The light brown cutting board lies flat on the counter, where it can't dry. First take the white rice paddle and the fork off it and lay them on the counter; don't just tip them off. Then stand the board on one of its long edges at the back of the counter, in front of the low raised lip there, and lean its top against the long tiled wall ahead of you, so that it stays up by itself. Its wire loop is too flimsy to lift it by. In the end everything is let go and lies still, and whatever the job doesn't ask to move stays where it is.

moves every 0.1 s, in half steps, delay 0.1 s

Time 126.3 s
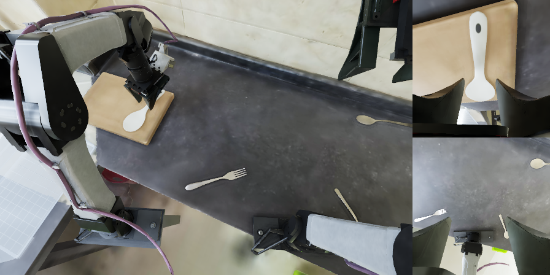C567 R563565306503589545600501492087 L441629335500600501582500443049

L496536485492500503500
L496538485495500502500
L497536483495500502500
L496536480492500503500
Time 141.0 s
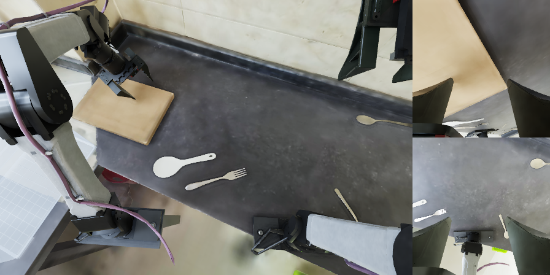C567 R563565306503589545600501492087 L434630352518597519571474566085

L497480488496512503500
L493456481496516505500
L481456474495528506500
L471468467494536508500
L461482455493546510500
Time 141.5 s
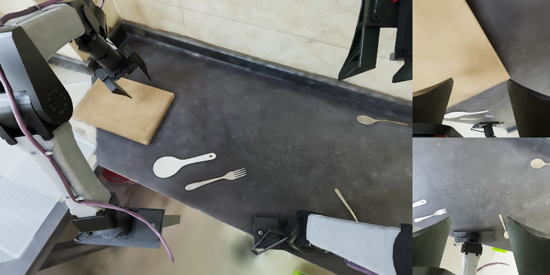C567 R563565306503589545600501492087 L433625349519597513576477561085

L455494450492552512500
L454500447490556513500
L452500447489558515500
L450502448489558515500
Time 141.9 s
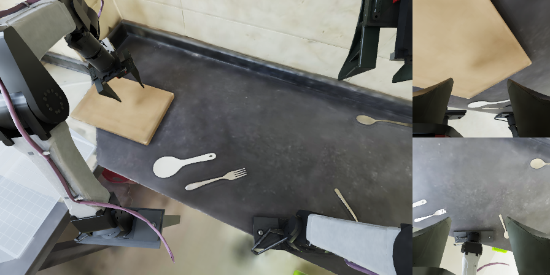C567 R563565306503589545600501492087 L428623342519598504588481544085

L449504445488558516500
L446504441486558516500
L448504438486558516500
L447504433484560515500
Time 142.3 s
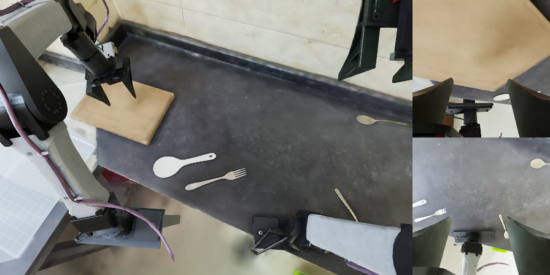C567 R563565306503589545600501492087 L422623335513599495597488520085

L448502427482560516500
L446492426482560516500
L446486426484558515500
L446480428486558516500
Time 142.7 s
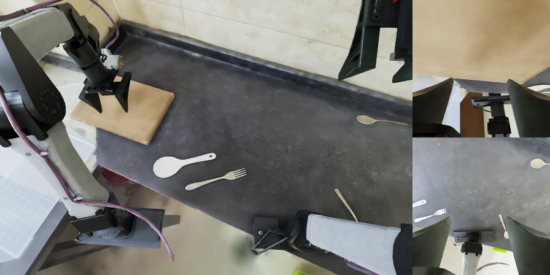C567 R563565306503589545600501492087 L416626328507599485600492497085

L445478430488558516500
L446490432489556515500
L447502435489550515500
L459500452490536511500
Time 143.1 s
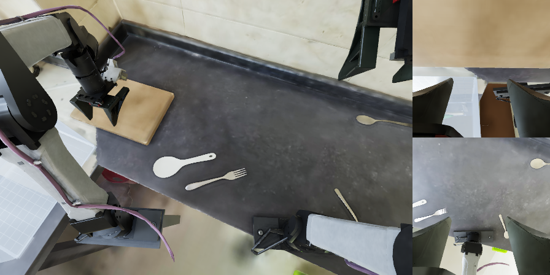C567 R563565306503589545600501492087 L409626317496597477595496469085

L470508461491526509500
L477514474497520507500
L483510474497514505500
L487508476497510505500
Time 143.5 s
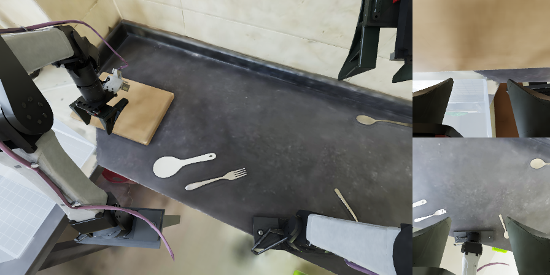C567 R563565306503589545600501492087 L405630314491597475591497458085

L490508480497508505500
L491508481497506505500
L492508479496506503500
L494506480496504503500
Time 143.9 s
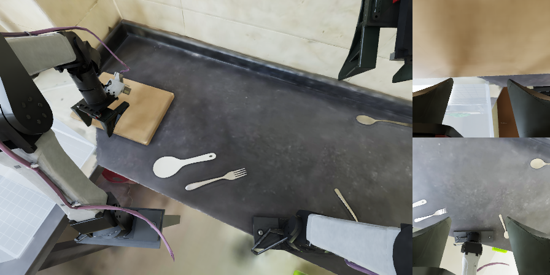C567 R563565306503589545600501492087 L404633314490597476590498456085

L494508480496504503500
L496512480496504503500
L498516481496506503500
L501516483496504500500
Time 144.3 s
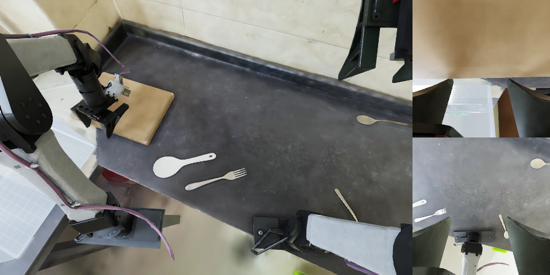C567 R563565306503589545600501492087 L403634313488596476589500455085

L505512485496504498500
L507512486497504496500
L507512486497504496500
L508512484497504496500
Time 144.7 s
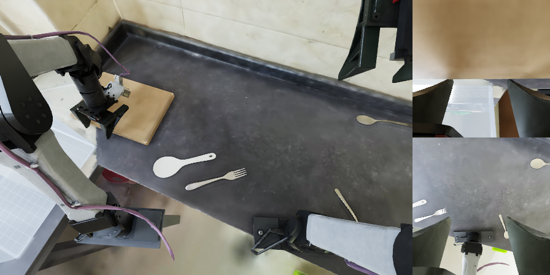C567 R563565306503589545600501492087 L402634313486596476589501455085

L508510484497504496500
L510508489498504495500
L511506492499504493500
L511506492499502493500
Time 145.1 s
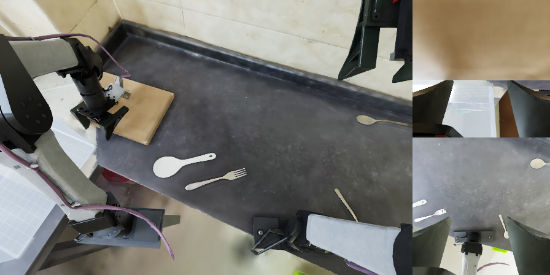C567 R563565306503589545600501492087 L402635312485596475589502455085

L512506493499502493500
L511504494499502493500
L521510499501502487500
L528514502503502484500
L538514513508504479500
L549516523511506476500
L552516531516506476500
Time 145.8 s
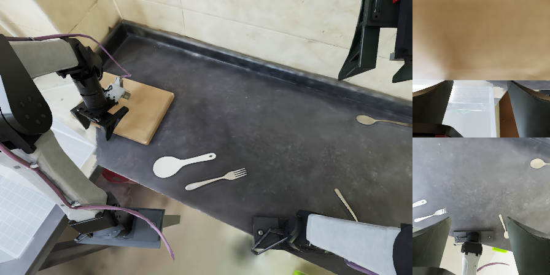C567 R563565306503589545600501492087 L402635312485596476589502455085

L556516535516506475500
L561514540516508475500
L563512541516510475500
L568510548518510475500
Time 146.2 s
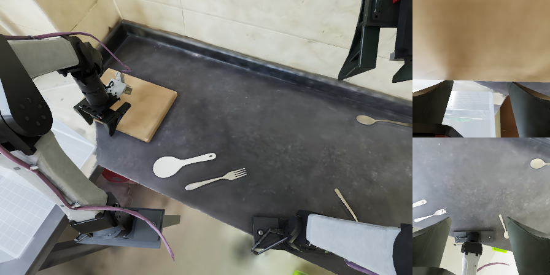C567 R563565306503589545600501492087 L404636316487598483589504454085

L571510551518510475500
L576508554516510475500
L574506555516510476500
L572506558516508481500
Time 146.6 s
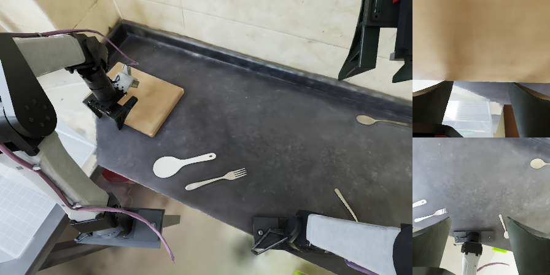C567 R563565306503589545600501492087 L409636323492599492587503451086

L571508560515508483500
L570508557512506484500
L571508556509504485500
L570508553509504486500
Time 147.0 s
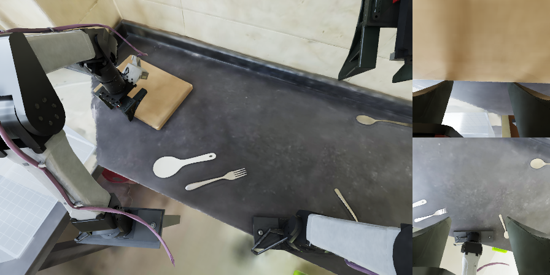C567 R563565306503589545600501492087 L418637332498600501584502446086

L570508553509504486500
L570508548508502488500
L567508545506502487500
R473510510506510510500 L558508536505500489500
